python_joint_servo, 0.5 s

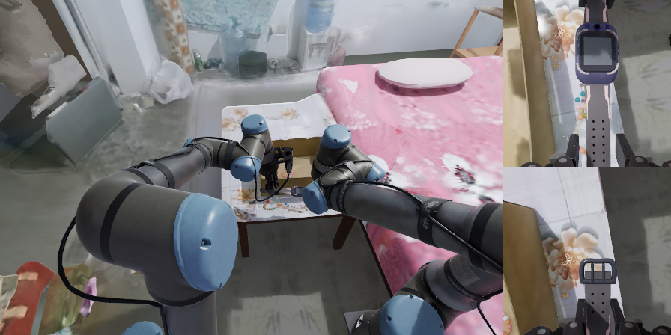R joints -59 -87 -126 -49 86 130, 453 -216 135, 12 -2 -99, -98 18 -12, 22. L joints -109 -107 -103 -57 77 81, 481 -70 140, -4 -26 -97, -98 18 -1, 36. Camera -109 42 909, 68 -3 -74, -8 -100 -3
right.servo_j([-1.037, -1.525, -2.206, -0.859, 1.501, 2.275])
right.gripper.move(0.022)
left.servo_j([-1.902, -1.870, -1.795, -0.991, 1.340, 1.405])
left.gripper.move(0.036)

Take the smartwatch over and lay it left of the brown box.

right.servo_j([-1.037, -1.525, -2.206, -0.859, 1.499, 2.275])
right.gripper.move(0.000)
left.servo_j([-1.904, -1.877, -1.796, -0.987, 1.339, 1.403])
left.gripper.move(0.000)
